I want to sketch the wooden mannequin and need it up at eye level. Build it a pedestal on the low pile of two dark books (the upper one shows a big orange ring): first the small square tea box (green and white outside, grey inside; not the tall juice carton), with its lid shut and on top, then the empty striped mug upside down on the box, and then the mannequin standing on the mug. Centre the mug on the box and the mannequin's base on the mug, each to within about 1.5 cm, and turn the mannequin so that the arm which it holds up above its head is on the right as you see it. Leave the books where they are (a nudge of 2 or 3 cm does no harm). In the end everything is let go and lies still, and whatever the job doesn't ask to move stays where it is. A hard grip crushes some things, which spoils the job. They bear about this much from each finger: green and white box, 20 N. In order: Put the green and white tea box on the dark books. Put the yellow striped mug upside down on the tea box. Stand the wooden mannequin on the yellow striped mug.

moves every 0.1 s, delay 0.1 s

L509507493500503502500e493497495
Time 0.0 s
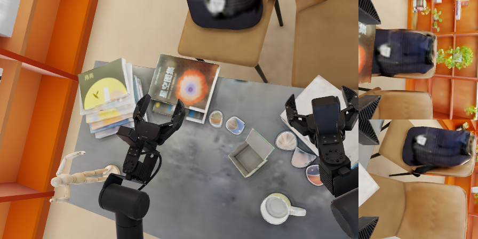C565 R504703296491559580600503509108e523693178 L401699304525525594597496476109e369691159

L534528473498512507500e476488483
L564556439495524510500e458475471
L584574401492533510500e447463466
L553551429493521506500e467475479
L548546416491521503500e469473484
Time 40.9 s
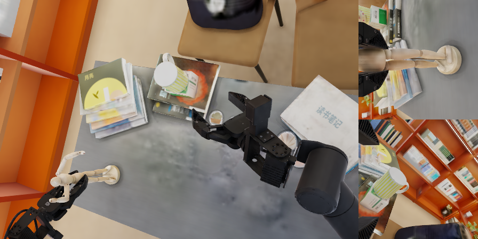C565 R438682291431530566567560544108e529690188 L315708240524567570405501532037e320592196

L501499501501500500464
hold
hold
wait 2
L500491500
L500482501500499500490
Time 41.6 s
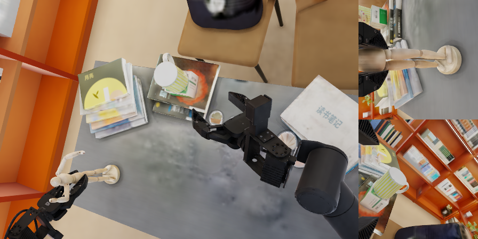C565 R438682291431530566567560544108e529690188 L316707241524567571405501532037e321591196

L502470508500493499490
L506464513501488498490
L515461521501487497490
L520461528501487497490
L527460534502489497490
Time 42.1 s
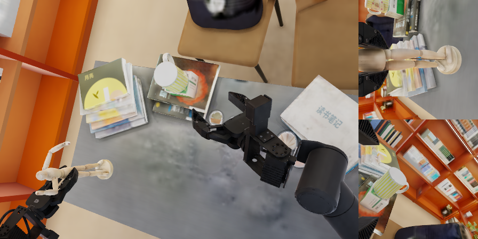C565 R438682291431530566567560544108e529690188 L319689249511565575401503512037e334573198

L530463535502490497490
L532465536502491497490
L533466536501492497490
L536467536501493498490
L539467537502493499490
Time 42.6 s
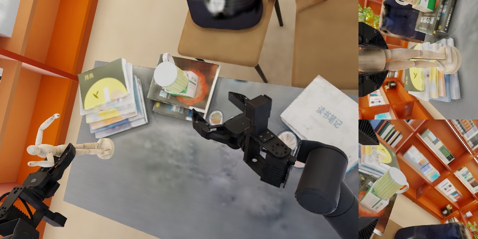C565 R438682291431530566567560544108e529690188 L332671266499564577401507492037e354556195

L535474532501495499490e526485469
L532478527501497499490e512492466
L527477526502497500490
L519485517
L519487516500499500490e492503480
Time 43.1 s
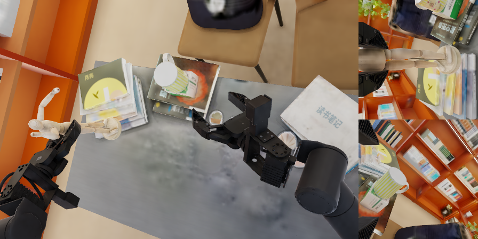C565 R438682291431530566567560544108e529690188 L346661278493563577402509484037e365550184

L520486518499495500490e486505477
L528477527502497500490
L519485518
L519487516501499501490e486506496
L521486519500496500490e482507500
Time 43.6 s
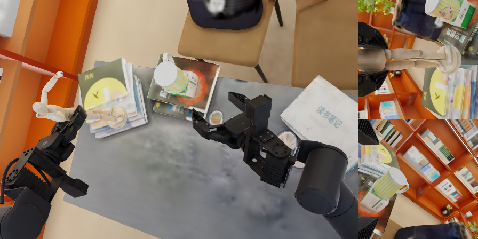C565 R438682291431530566567560544108e529690188 L354656285485564575404507474037e362551180

L530480525501497500490
L519487516
L521490515500500501490
L522489518499496500490e495502517
L529484524500497501490e496502521
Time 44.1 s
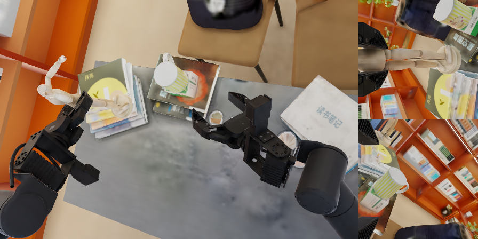C565 R438682291431530566567560544108e529690188 L365649294479564574406507467037e360552184

L521490516
L521491515499499500490
L523489518499495500490
L530485523500496501490
L521491515
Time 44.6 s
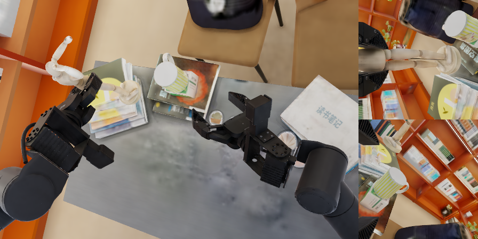C565 R438682291431530566567560544108e529690188 L376643303474565571408506460037e362552193

L521492515499499501490
L524491517498496502490e509503526
L530488521499496502490e510504530
L522494514
L519495512500498501490
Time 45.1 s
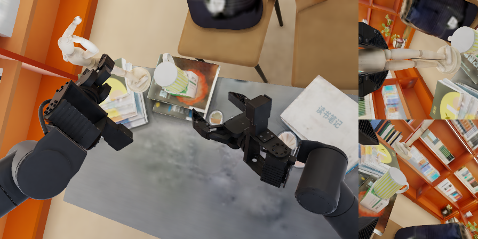C565 R438682291431530566567560544108e529690188 L387639310469566568410503456037e367553204

L517496512499496501490
L519495513500497501490e505506521
L515496510e499508519
L514499508499499500490
L508498505
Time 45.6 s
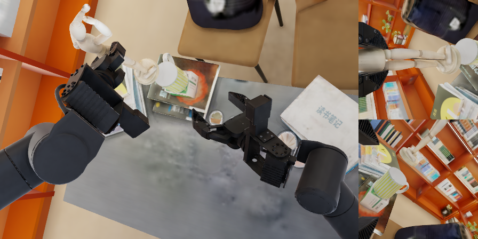C565 R438682291431530566567560544108e529690188 L394637314464566566413501451037e371554212

L507500504500498500490
L506501504e497507513
L507501505500498501490e495509515
L507502504499497500490
L509502505
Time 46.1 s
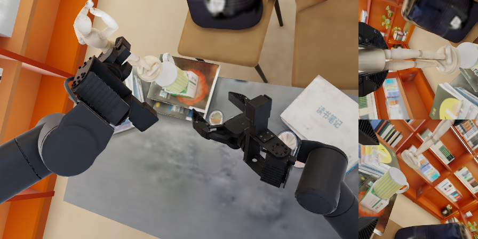C565 R438682291431530566567560544108e529690188 L397638316460566563415500447037e371557217

L506500504500499500490
L503500502e497505507
L501499501e495504505
hold
hold
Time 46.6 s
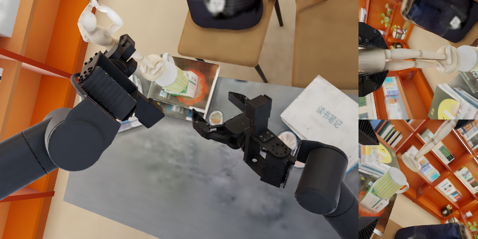C565 R438682291431530566567560544108e529690188 L398638317459567563416499446037e372558220

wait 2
L502507501
L502516500500499500490
L502523499
L502522498500499500490e497511516
L501515498e494511513
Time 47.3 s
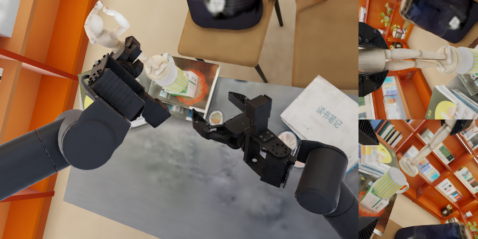C565 R438682291431530566567560544108e529690188 L399644318458565563417500445037e373560223

L502515498
L501512499
L501511499
L500508499
L500508499e494508508
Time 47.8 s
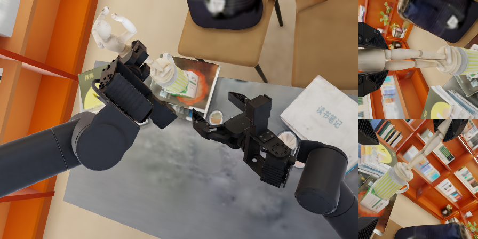C565 R438682291431530566567560544108e529690188 L400649317459566563417501444037e372563227

L499509499e492509509
L500511498
L501508499
L501504500500500500540
L501502500500500500540
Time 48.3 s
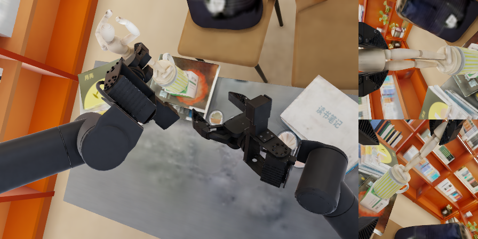C565 R438682291431530566567560544108e529690188 L399652317458566562417501444038e371565230

L501501499499500500540
L500502499499500501540
L500502499499500501536
L500502499499500500525
L499501499500500500512
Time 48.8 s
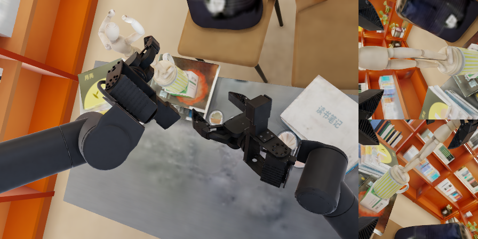C565 R438682291431530566567560544108e529690188 L400652317458566562417500444105e371565230

hold
hold
hold
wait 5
L506493494
L512486489
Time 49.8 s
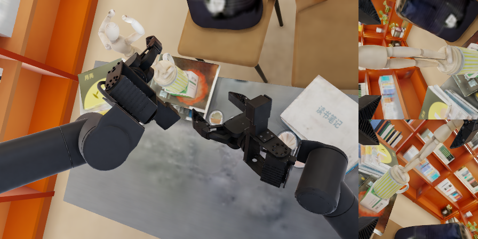C565 R438682291431530566567560544108e529690188 L400652316458566562417500444108e371565229

L519477483
L522473479
L525471478e500492489
L525472479e500494491
L522477482
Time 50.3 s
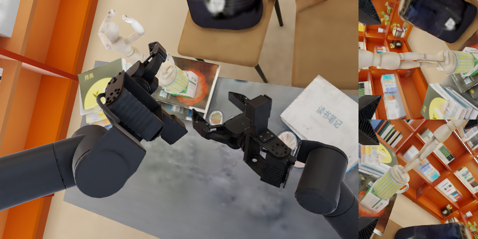C565 R438682291431530566567560544108e529690188 L408640307457566562418500443108e372561224

L518480485
L510489492
L504496498
hold
hold
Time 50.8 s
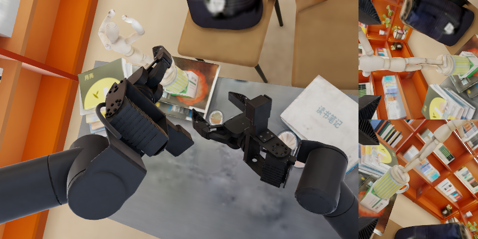C565 R438682291431530566567560544108e529690188 L414634302458566563417500444108e373559222

hold
hold
hold
hold
hold
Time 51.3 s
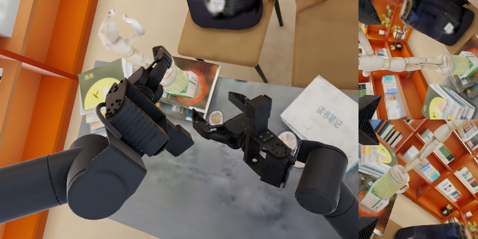C565 R438682291431530566567560544108e529690188 L414634302458566562417500444108e373559222

hold
hold
hold
hold
hold
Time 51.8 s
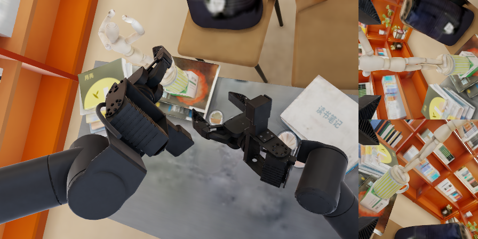C565 R438682291431530566567560544108e529690188 L414634302458566562417500444108e373559222

done
